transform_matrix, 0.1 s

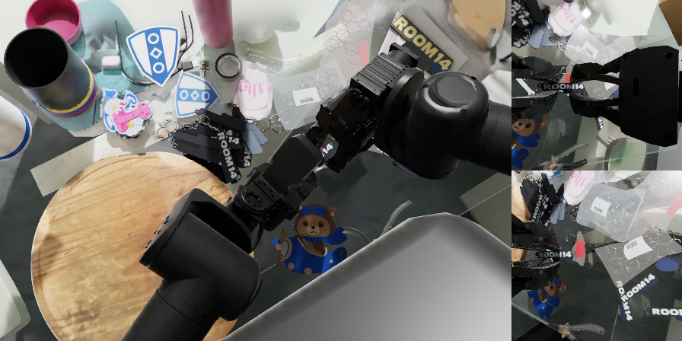R 270 -183 75, -6 25 -97, -97 -24 0, 20. L 265 -147 70, 15 -60 -79, -97 -25 0, 13. Camera 158 5 972, 16 -9 -98, -49 -87 0
right matrix: 0.234 -0.970 -0.061 0.270 -0.937 -0.242 0.250 -0.183 -0.258 -0.001 -0.966 0.075; gripper: 0.020
left matrix: 0.195 -0.969 0.149 0.265 -0.761 -0.246 -0.600 -0.147 0.618 0.003 -0.786 0.070; gripper: 0.013

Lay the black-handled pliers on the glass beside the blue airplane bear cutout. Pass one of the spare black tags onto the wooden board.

right matrix: 0.241 -0.969 -0.063 0.270 -0.936 -0.249 0.250 -0.182 -0.258 -0.001 -0.966 0.075; gripper: 0.033
left matrix: 0.195 -0.969 0.149 0.266 -0.761 -0.246 -0.600 -0.147 0.618 0.003 -0.786 0.070; gripper: 0.000
